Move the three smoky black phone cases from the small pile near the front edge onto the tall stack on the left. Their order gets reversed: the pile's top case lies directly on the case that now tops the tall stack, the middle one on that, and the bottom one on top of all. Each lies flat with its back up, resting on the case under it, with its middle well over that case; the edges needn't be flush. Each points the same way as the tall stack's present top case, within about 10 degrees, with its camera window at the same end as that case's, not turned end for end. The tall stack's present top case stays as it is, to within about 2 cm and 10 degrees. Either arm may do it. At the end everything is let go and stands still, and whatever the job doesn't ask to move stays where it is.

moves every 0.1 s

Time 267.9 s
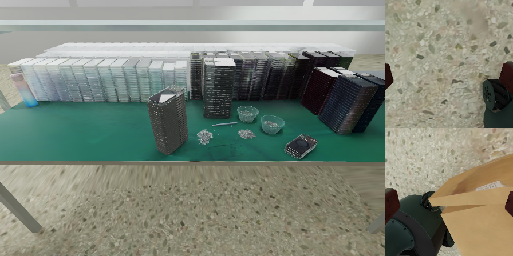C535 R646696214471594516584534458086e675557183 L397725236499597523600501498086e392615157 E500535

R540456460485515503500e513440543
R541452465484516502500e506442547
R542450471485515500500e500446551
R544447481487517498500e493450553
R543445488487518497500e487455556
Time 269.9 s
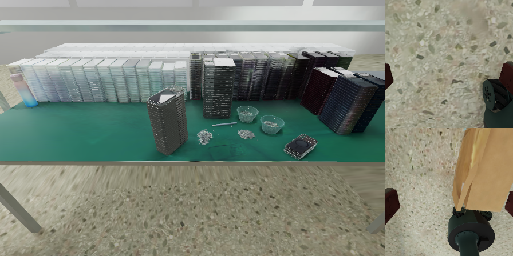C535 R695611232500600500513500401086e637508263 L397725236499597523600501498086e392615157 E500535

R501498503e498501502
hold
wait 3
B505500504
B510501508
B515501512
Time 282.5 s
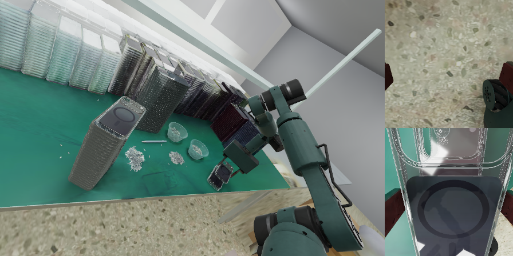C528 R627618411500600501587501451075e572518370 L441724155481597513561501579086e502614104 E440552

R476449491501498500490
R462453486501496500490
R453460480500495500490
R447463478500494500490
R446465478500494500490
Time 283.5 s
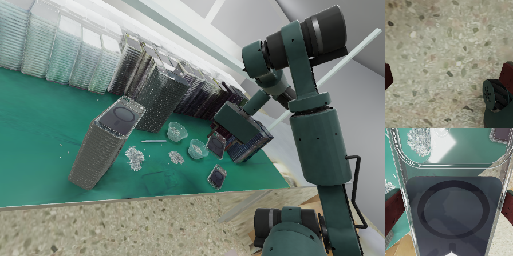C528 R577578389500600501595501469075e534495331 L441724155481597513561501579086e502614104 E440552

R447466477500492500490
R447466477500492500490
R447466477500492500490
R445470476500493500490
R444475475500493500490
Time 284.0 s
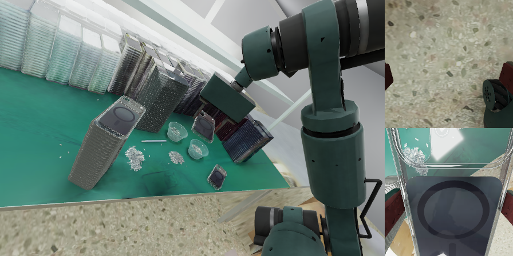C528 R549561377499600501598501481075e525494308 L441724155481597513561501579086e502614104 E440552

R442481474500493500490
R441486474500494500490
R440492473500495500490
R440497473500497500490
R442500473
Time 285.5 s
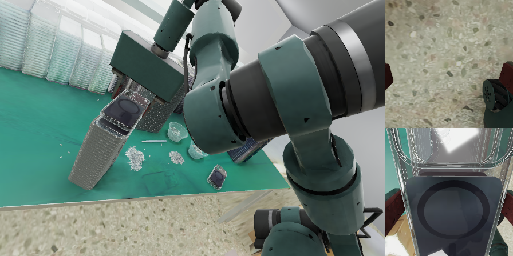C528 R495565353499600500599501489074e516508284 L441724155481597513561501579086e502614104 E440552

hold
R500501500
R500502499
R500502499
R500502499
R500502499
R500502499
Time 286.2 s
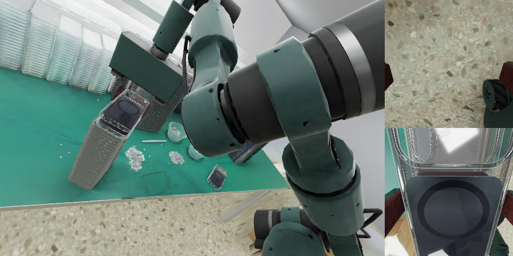C528 R495566353499600500599501489074e515508283 L441724155481597513561501579086e502614104 E440552

R500502499
R500502499
R500502500
R500502500500499499490
R500503499
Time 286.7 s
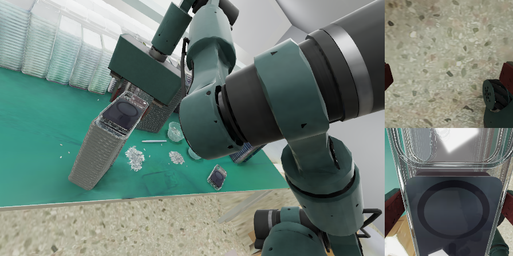C528 R495567352500600500599501489074e515508283 L441724155481597513561501579086e502614104 E440552

R500503499
hold
R500501500
R500502500
R500502499
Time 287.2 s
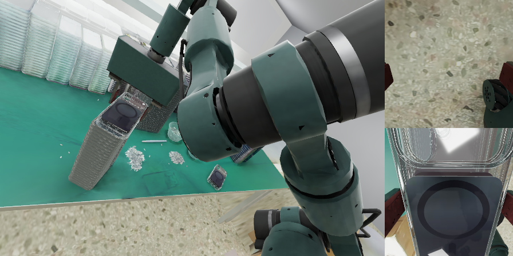C528 R495568352500600500599500489074e515509283 L441724155481597513561501579086e502614104 E440552

R500502499
R500502500
R500502500
R500500500
R500500500
R500500500
R500499500
R501498499
hold
R500499500500500500514
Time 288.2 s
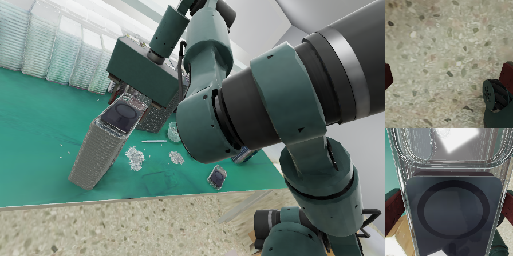C528 R495569352500600501599500490075e515509282 L441724155481597513561501579086e502614104 E440552

R500500500500500500512
R500500500500500500510
hold
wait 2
R500493500
R500487500
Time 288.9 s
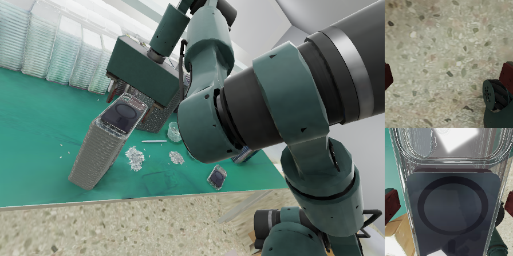C528 R494568351500600500600500490085e515508283 L441724155481597513561501579086e502614104 E440552

R504476501
R507466503
R527473512
R547485521
R557496524500503500500
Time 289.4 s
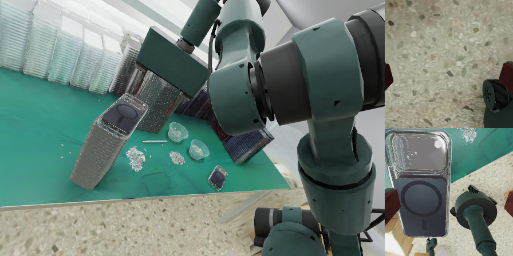C528 R508556357500600500600500491085e518502287 L441724155481597513561501579086e502614104 E440552

R559502525500505500500
R559509525500506500500
R559514526500506501500
R558520526500506501500
R557523525499507500500
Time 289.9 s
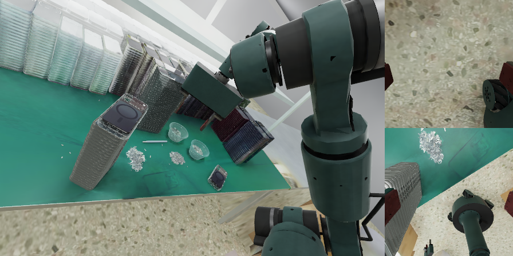C528 R539563371499600501598501481085e522496300 L441724155481597513561501579086e502614104 E440552

R555526524499508500500
R555528525500508500500
R555529525500508500500
R554529524500508500500
R554528524500508500500
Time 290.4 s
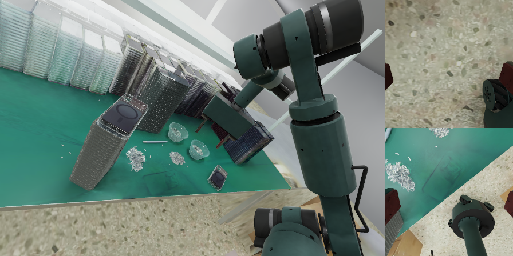C528 R565576383500600501595500469085e527496320 L441724155481597513561501579086e502614104 E440552

R555528525499508500500
R555529525499507500500
R555529524500507500500
R556529524500507500500
R556529524500506500500
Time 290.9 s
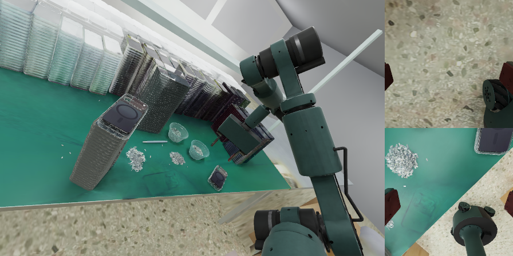C528 R597592398500600501590500456085e545502349 L441724155481597513561501579086e502614104 E440552

R555529524500505501500
R555529524499505501500
R552532522499504500500
R548535520
R534538514
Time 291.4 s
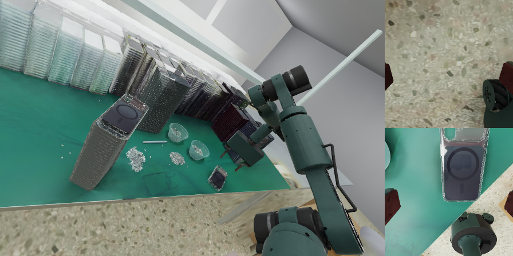C528 R624609410500600500587500451085e567513368 L441724155481597513561501579086e502614104 E440551

R523540509
R512536504
R506531501
R502521500
R501514500
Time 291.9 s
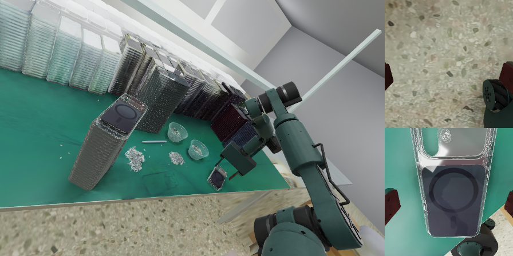C528 R628624412500600500587500451085e574522373 L441724155481597513561501579086e502614104 E440551

R500507500
R500502499
hold
hold
R500504500501499500500
R501508500
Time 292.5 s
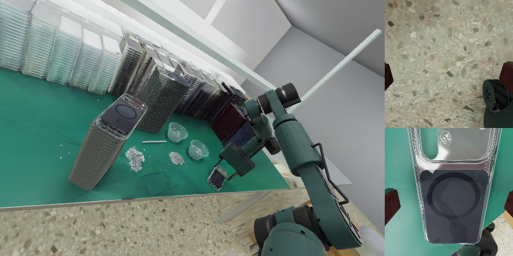C528 R628627412500600501588501452085e574523373 L441724155481597513561501579086e502614104 E440551

R501509500
R501509499
R500509500
R500510500
R501508500
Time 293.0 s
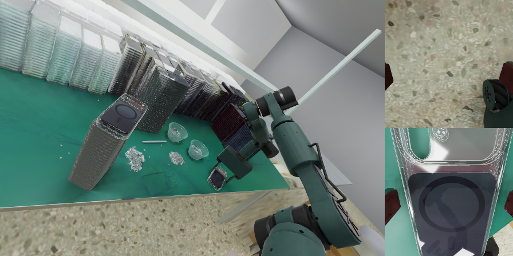C528 R628631411500600500587501452085e575525374 L441724155481597513561501579086e502614104 E440551

R501506500
R500503500500499500460
R499501500500499500460
R500500500500500500460
R500500500500500500460
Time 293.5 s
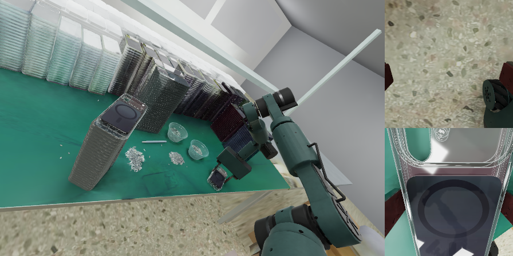C528 R628633412500600501588501452075e575526374 L441724155481597513561501579086e502614104 E440551

R500500500500500500460
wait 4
R500493500
R500487500
R499474500
R497464499
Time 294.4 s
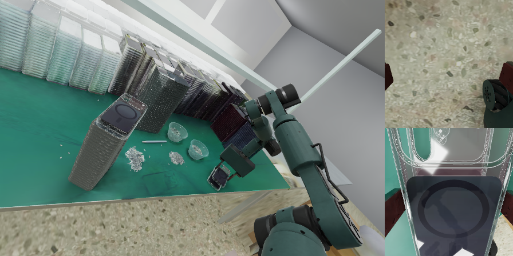C528 R629625411500600501588501452075e573522372 L441724155481597513561501579086e502614104 E440551

R486454495
R476448490500499500490
R461452485500496500490
R452458481500495500490
R447462479500495500490
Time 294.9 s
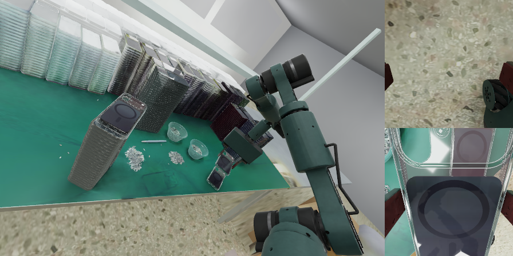C528 R614603405500600500590500455075e559508362 L441724155481597513561501579086e502614104 E440552

R448464478501494500490
R447464477501493500490
R447464477500493500490
R447464478500493500490
R447464478500493500490
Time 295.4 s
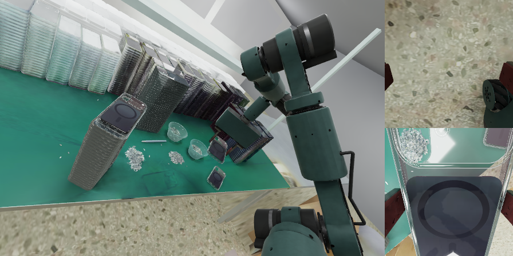C528 R583583392500600500595500467075e537497337 L441724155481597513561501579086e502614104 E440552

R447464477500492500490
R448464477500492500490
R448464477500493500490
R447465477501493500490
R445468476501492500490
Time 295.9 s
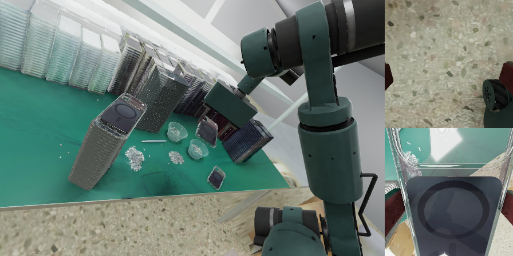C528 R555564379499600500598501479075e526494312 L441724155481597513561501579086e502614104 E440552

R445472475500493500490
R443479474500494499490
R441484474500494499490
R439491473500495500490
R439496472500497500490
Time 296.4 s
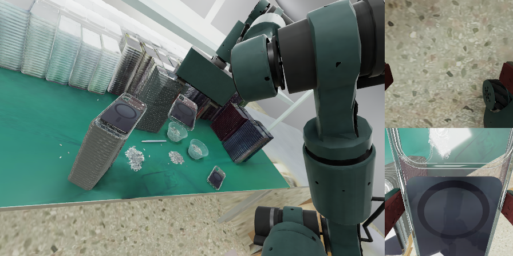C528 R525555366500600500599500488075e521498294 L441724155481597513561501579086e502614104 E440552

R441500473
R443502474
R450506477
R457509480
R470515486
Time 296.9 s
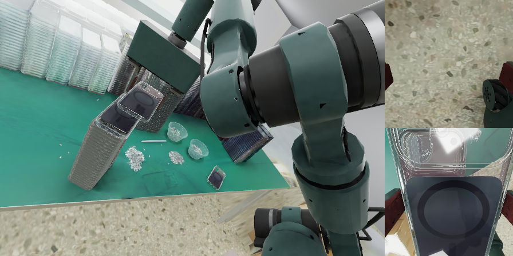C528 R498557354500600500599500489075e517504286 L441724155481597513561501579086e502614104 E440552

R480520491
R490518495
R496515498
R499507500
hold
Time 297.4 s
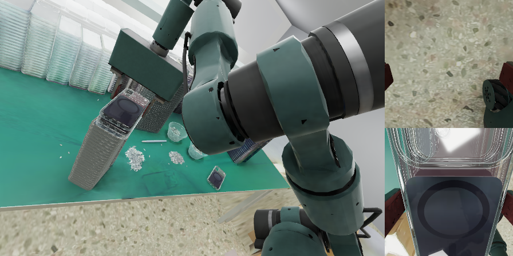C528 R494565352500600499599500489075e515508284 L441724155481597513561501579086e502614104 E440552

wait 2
R501501500
R501502500
R500503499
R500503499501500501490
R500502500
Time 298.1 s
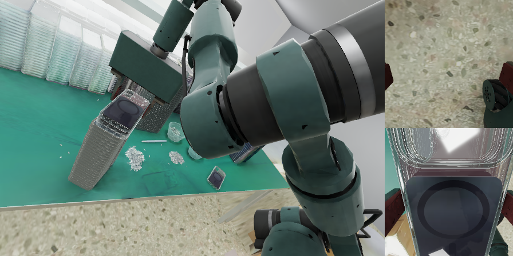C528 R495565352500600501599501489075e515508283 L441724155481597513561501579086e502614104 E440552

R500502500
R500502500
R500502500
R500503500
R500503500
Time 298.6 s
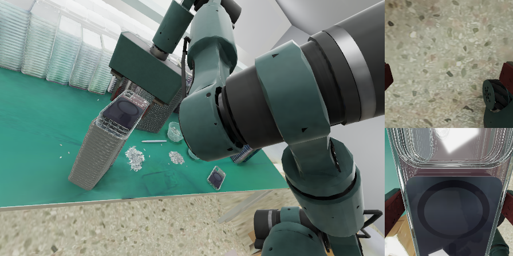C528 R495566352499600501599501489075e515509283 L441724155481597513561501579086e502614104 E440552

R500503500
R500500500
R500500500
R500500500
R500499500
R500498500
R500499500
R500500500500500500514
R500500500500500500512
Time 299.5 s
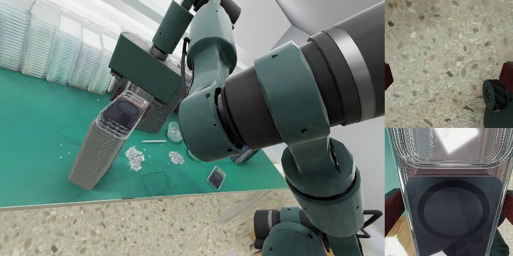C528 R495566352499600501599501489080e515509282 L441724155481597513561501579086e502614104 E440552

R500500500500500500510
hold
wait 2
R500494500
R500487500
R504476501
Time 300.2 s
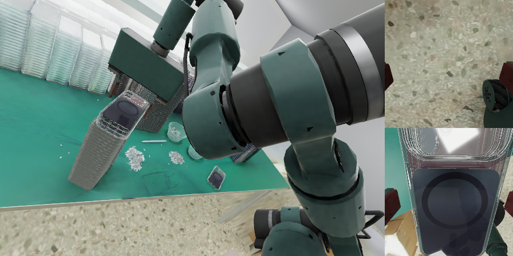C528 R494563351499600501599501490085e516507283 L441724155481597513561501579086e502614104 E440552

R508467503
R528475512
R547486520
R557496523500503500500
R560503525500505500500
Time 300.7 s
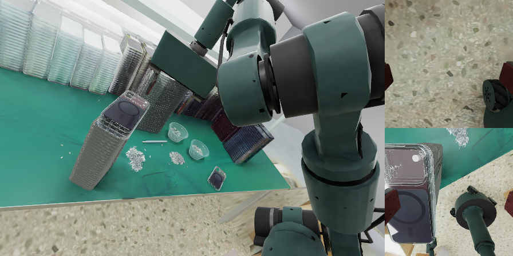C528 R515554360499600501599501489085e519500289 L441724155481597513561501579086e502614104 E440552

R559511525500506500500
R558516525499506500500
R557522524499506500500
R556526524500506500500
R554529524500507500500
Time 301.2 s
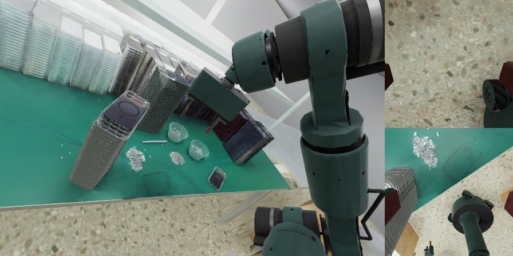C528 R545564373499600501598501479085e523496303 L441724155481597513561501579086e502614104 E440552

R554531524500508500500
R554531524499508500500
R554531523499507500500
R554532523500507500500
R554532524500508500500
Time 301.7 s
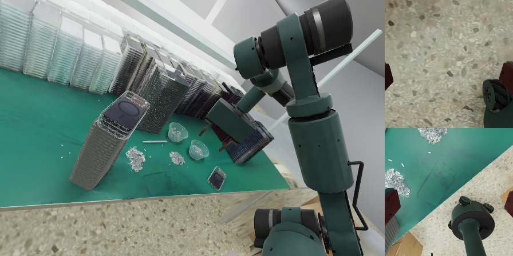C528 R574580386500600501594501466085e531497328 L441724155481597513561501579086e502614104 E440552

R554532524499507500500
R554532523499507500500
R554532523500507500500
R554531523500506500500
R554531523500505500500
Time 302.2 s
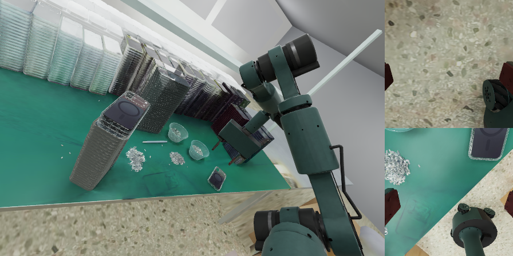C528 R602597399500600501590500455085e548504353 L441724155481597513561501579086e502614104 E440552

R554532523500504500500
R550535521499503500500
R547537519
R534540513
R522541508
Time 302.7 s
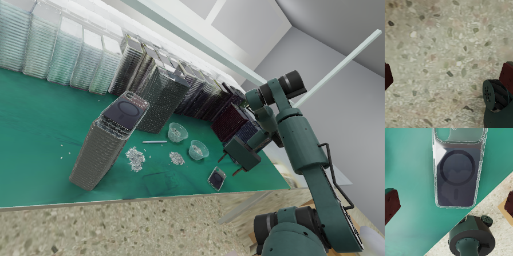C528 R624616409500600500588500453085e568516369 L441724155481597513561501579086e502614104 E440551

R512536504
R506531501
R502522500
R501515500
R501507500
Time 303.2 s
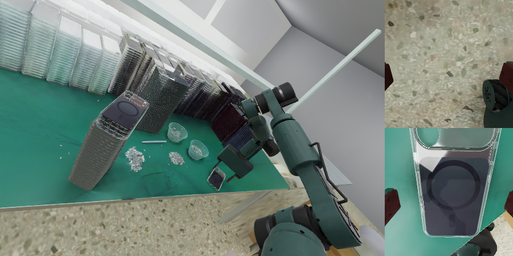C528 R626628410500600500588500453085e572524373 L441724155481597513561501579086e502614104 E440551

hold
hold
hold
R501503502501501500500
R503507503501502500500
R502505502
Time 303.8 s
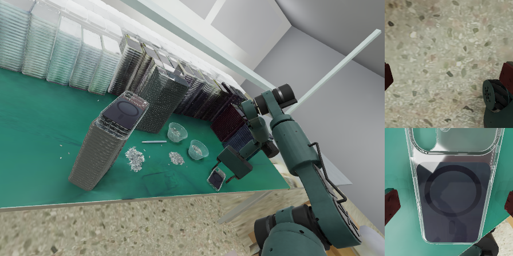C528 R627630410500600501588500452085e573525373 L441724155481597513561501579086e502614104 E440551

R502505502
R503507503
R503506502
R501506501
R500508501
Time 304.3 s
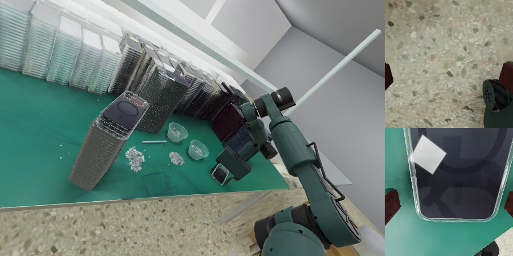C528 R628633411500600501588500452085e574527374 L441724155481597513561501579086e502614104 E440551

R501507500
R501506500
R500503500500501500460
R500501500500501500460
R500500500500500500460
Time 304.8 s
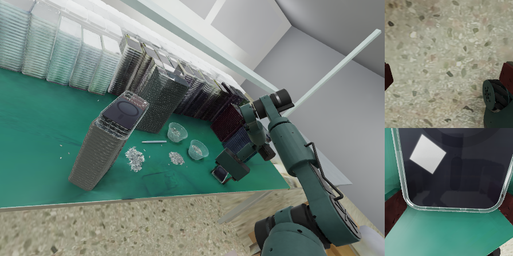C528 R628635411500600500587500451075e575528374 L441724155481597513561501579086e502614104 E440551

R500500500500500500460
R500500500500500500460
hold
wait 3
R500500500500500500514
R500500500500500500512
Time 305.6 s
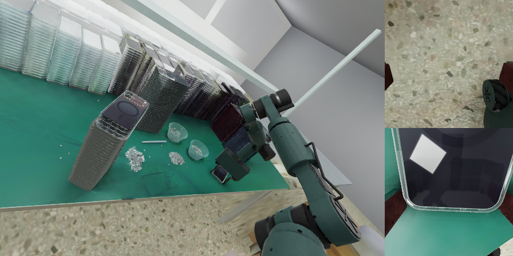C528 R628635411500600500587500451080e575528374 L441724155481597513561501579086e502614104 E440551

R500500500500500500510
hold
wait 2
R501495501
R501489503
R504480508
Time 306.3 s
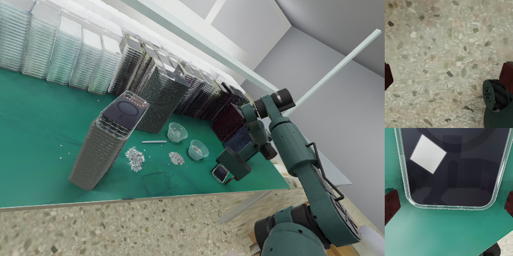C528 R629632412500600501587501450085e576527374 L441724155481597513561501579086e502614104 E440551

R507474512500501500500
R513481521500502500500
R518490528500503500500
R518500524
R515507519499501500500
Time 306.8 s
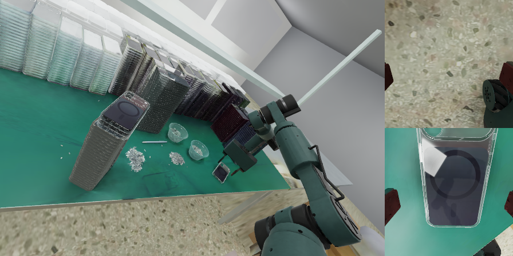C528 R636626424500600501585500448085e585529375 L441724155481597513561501579086e502614104 E440551

R509509512
R506508507
R503504503
R502501501
hold
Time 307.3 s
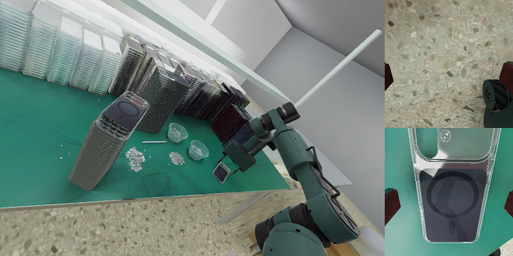C528 R638628427500600500585500448085e590533376 L441724155481597513561501579086e502614104 E440551

hold
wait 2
R500504499501501500500
R500507499
R500509499
R500509499
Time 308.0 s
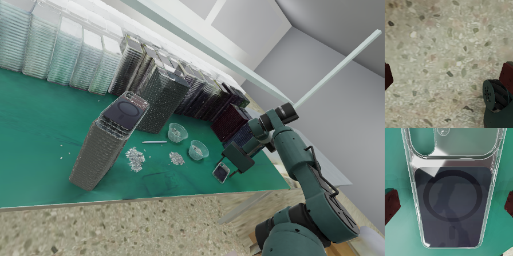C528 R637631426500600500584500446085e590534376 L441724155481597513561501579086e502614104 E440551

R500509499
R500509500
R501508500
R501506500
R500503500500500500460
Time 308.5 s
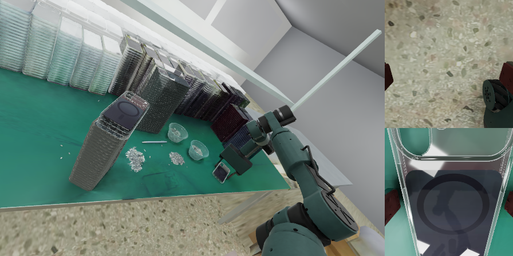C528 R637635426500600500585500447080e590536377 L441724155481597513561501579086e502614104 E440551

R500501500500500500460
R500500500500500500460
R500500500500500500460
R500500500500500500460
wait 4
R501493500
